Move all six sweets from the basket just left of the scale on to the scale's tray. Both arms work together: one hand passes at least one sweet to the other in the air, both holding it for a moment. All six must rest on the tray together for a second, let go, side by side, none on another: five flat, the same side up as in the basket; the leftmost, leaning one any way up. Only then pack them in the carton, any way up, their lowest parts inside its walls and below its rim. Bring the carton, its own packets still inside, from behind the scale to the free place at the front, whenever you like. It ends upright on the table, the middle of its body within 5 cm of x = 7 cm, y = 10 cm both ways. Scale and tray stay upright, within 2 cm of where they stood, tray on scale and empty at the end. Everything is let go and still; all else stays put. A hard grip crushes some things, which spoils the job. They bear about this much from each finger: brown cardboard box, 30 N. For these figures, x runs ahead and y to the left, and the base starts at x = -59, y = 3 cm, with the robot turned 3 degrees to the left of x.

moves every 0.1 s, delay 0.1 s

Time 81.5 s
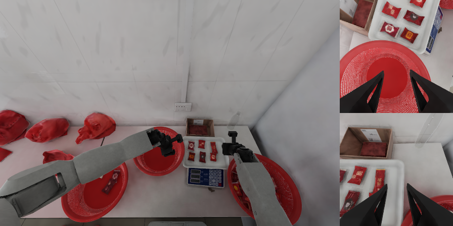C549 R587694350503578562600499497045e588654208 L501690341542590514527502404060e397615267 E500549

R471510511489501500500 L458501498500487499500
R485514509490500499500e542490534 L458501497499486499500
R497516510492501497500e526492530 L458502497499486500500
R502508509497501498500 L460502498500487500500
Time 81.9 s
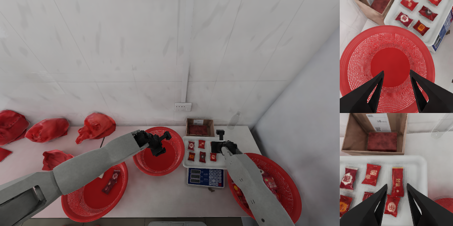C549 R574700352501586551600501496045e596652218 L486688343541588523545502411060e388614257 E500549

R501501504 L462501497500488499500e480490480
R499502499e517495505 L475503496499492499500e485489490
R498503498e523493506 L477502497499493500500
R504501500 L478498502501493500500
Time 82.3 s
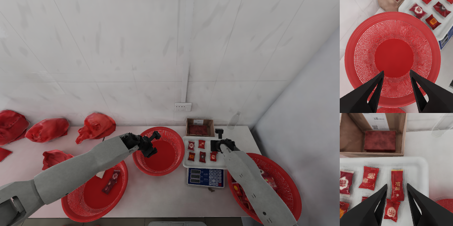C549 R574701354503587549600500494045e600651222 L474688342539588527557500418060e382611250 E500549

R512496505 L480496502501493499500
Re520492509 L481502498500495500500
R494504497e525490509 L484504497499496500500
R502502499 L487503498499496500500e492491498
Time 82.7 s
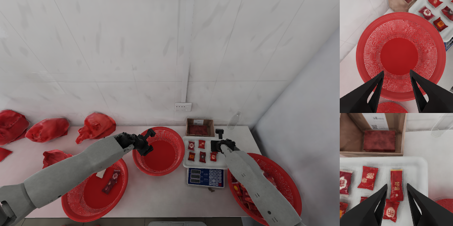C549 R573702353502587549600500496045e605648224 L467686344537587532565501424060e379609247 E500549

R510498503 L489501500500496500500e493490500
Re519491509 L488498502
R494504497e522490510 L489496505502497500500
R501502499 L490497503501497500500
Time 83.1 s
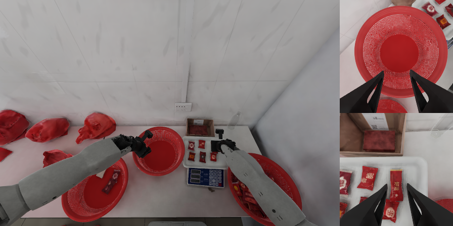C549 R574702353502587549600500496045e610646226 L464687343536587533568500427060e377607246 E500549

R507498503 L491500500500497500500
Re512494507 L493502498
R496504497e511494506 L496504497e497496501
R500503498 L498502498e498496502
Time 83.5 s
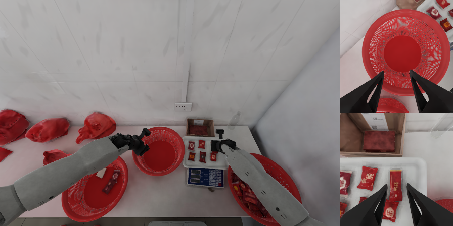C549 R575702354503587549600499495045e614644227 L462686344535587535571500429060e376606245 E500549

R502501501 L498501500
L498497504
L497499503
R499501499 L498501500
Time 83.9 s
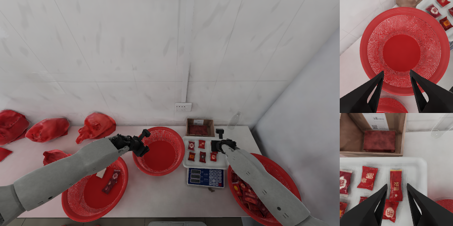C549 R575701354503587549600499495045e615644228 L462686343535587535571500429060e376605245 E500549

R499502499
R499502499
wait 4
R499504500
R499507499
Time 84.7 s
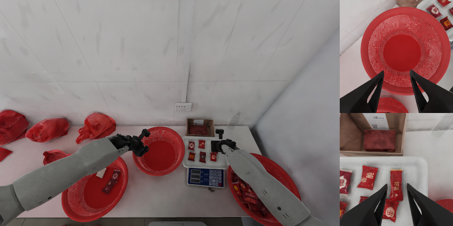C549 R575702354503587549600499495045e616643228 L461686343535587535571500429060e376605245 E500549

R498508499500501500500
R499507499e507496506
R499508499e510494508
R501507501
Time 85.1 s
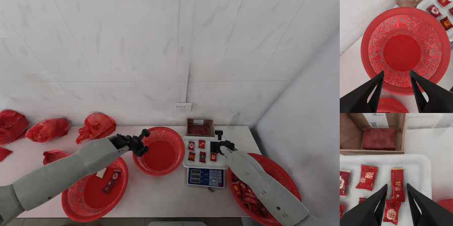C549 R573705353503587549600500495045e616643228 L461686343535587535571500429060e376605245 E500549

R507504504
R503505502
R500507501
R501505501e507496506
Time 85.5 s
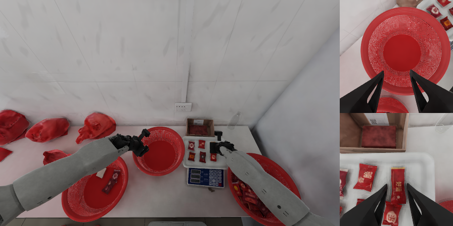C549 R574706353503587549600500494045e618642230 L461686343535587535571500429060e376605245 E500549

R500504500e508495507
R503503502
R504501504
R501502502
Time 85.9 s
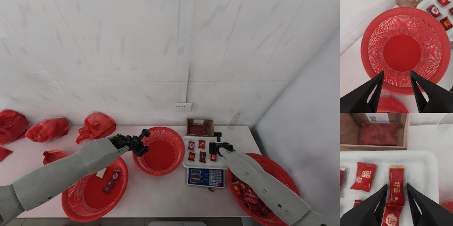C549 R574708353503587549600500495045e620640231 L461686343535587535571500429060e376605245 E500549

R500503500
R500503500e505497505
R500503500e506496505
R502502502
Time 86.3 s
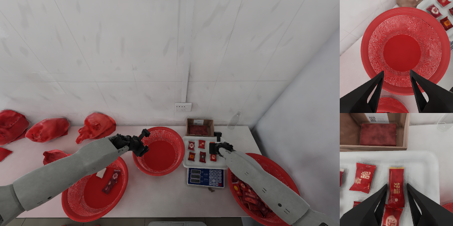C549 R574709353503587549600500495045e621640232 L461686343535587535571500429060e376605245 E500549

R502503501
R501503500
R500500500
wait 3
R500501500500500500475
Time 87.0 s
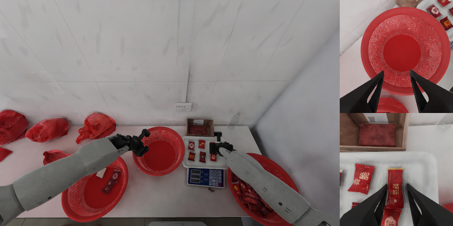C549 R574709354503587549600499494045e622639233 L461686343535587535571500429060e376605245 E500549

R500501499500500500475
R500501500500500500487
R500502500500500500494
R500501500500500500495
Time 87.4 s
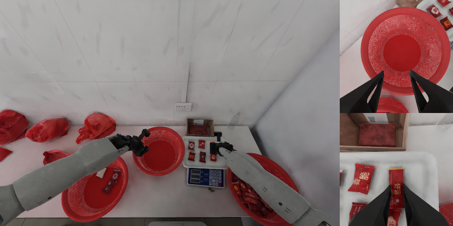C549 R574709354503587549600499494026e622639233 L461686343535587535571500429060e376605245 E500549

R500501500500500500495
R499501500500500500505
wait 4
R500492502
R500483503
R497478513
R496476522
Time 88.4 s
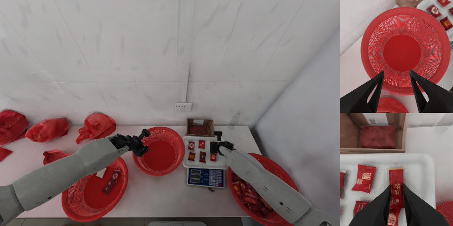C549 R574705354504587549600499494026e621639234 L461686343535587535571500429060e376605245 E500549

R494483532
R492491537
R491497538e486497535
R489499536500501501500e487495535
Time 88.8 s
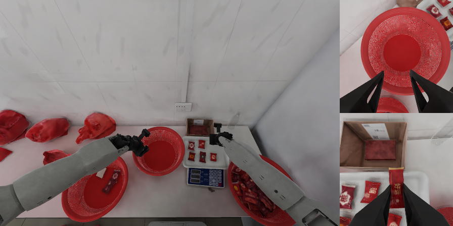C549 R574700366504587549600499493026e618638242 L461686343535587535571500429060e376605245 E500549

R493497538
R493495540
R491496539
R491497538
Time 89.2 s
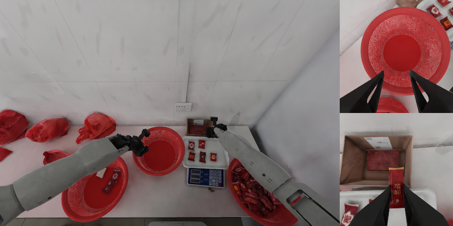C549 R571700379504587549600500492026e612637255 L461686343535587535571500429060e376605245 E500549

R490498537501501500500
R491498537
R491504533e482488532
R492511529e482487530
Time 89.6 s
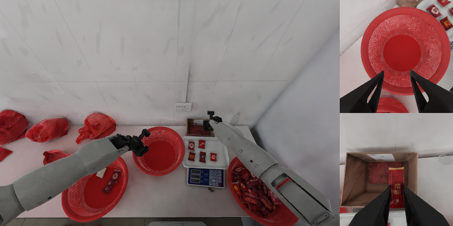C549 R568701392505587549600499492026e604634266 L461686343535587535571500429060e376605245 E500549

R498518520
R499521512
R499515504
R498514501
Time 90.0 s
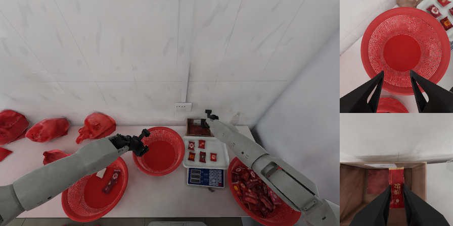C549 R568707400505587550600500491026e599631274 L461686343535587535571500429060e376605245 E500549

R498516501
R498517500
R498513500
R498510501
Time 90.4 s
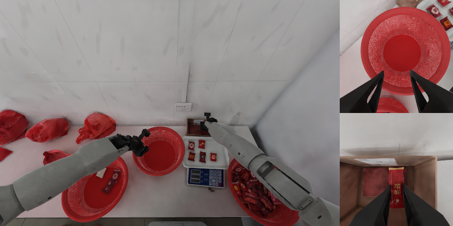C549 R567714399505587549600500491026e596631274 L461686343535587535571500429060e376605245 E500549

R499508502
R499507502
R499506502
R498507501
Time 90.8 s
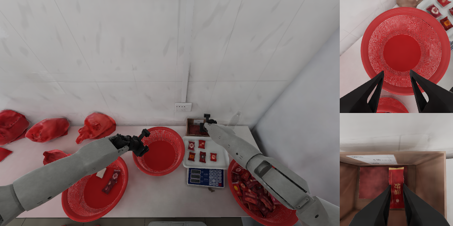C549 R567718398505587549600500491026e594631275 L461686343535587535571500429060e376605245 E500549

R498505502
R498503501500500500523
R498500502500500500523
R498499502500500500515
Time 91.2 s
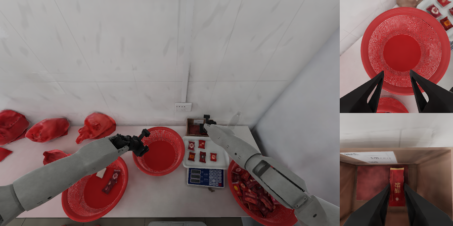C549 R567720398505587548600500491040e593631275 L461686343535587535571500429060e376605245 E500549

R498499502
R499500502
hold
hold
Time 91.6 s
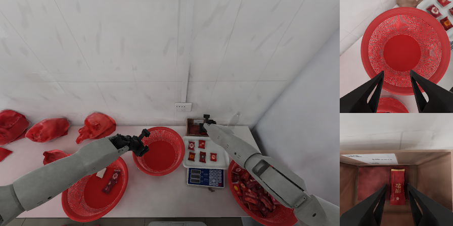C549 R567719399505587549600500491048e593631276 L461686343535587535571500429060e376605245 E500549

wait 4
R499491498
R499482496500501500500
R497472494
R502470491500502500500
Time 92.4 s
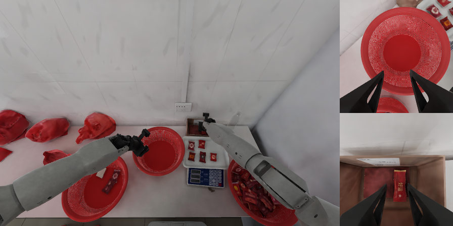C549 R565713399505587550600499491048e595632274 L461686343535587535571500429060e376605245 E500549

R503472485
R499476479500502501500
R496484471
R494491465499501500500
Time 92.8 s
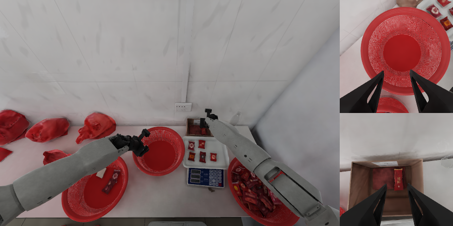C549 R565699395507586551599500487048e601633269 L461686343535587535571500429060e376605245 E500549

R495500461
R494505460499501500500
R494506459
R493506459499501501500
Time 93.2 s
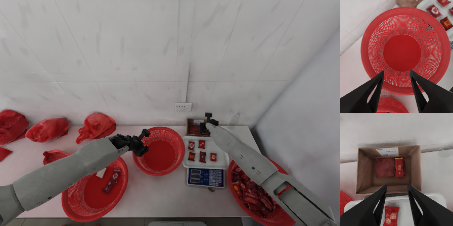C549 R562697382508586550599499486048e606638258 L461686343535587535571500429060e376605245 E500549

R495504461
R495504462499502500500
R495504461
R493504461499502501500
